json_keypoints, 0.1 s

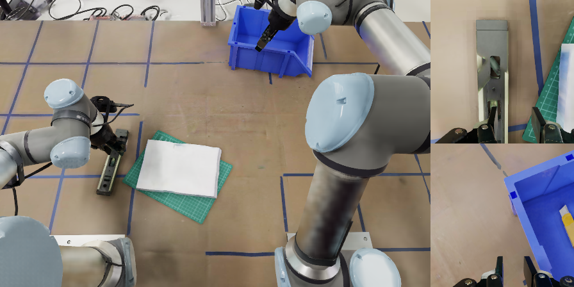R 711 -186 182, 8 31 -95, 84 -53 -10, 25. L 374 290 72, -1 -8 -100, -13 -99 8, 40. Camera -8 -13 916, 43 -2 -90, -1 -100 1
{"right": {"points": [701.7, -222.7, 295.7, 692.1, -173.8, 184.2, 730.3, -197.7, 179.6]}, "left": {"points": [375.0, 300.1, 191.4, 369.5, 260.7, 74.3, 377.5, 320.0, 69.4]}}

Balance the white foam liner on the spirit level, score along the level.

{"right": {"points": [599.9, -189.8, 273.3, 596.4, -140.2, 162.4, 622.1, -168.7, 155.7]}, "left": {"points": [371.2, 290.9, 197.6, 365.5, 251.2, 82.0, 371.9, 298.6, 75.5]}}
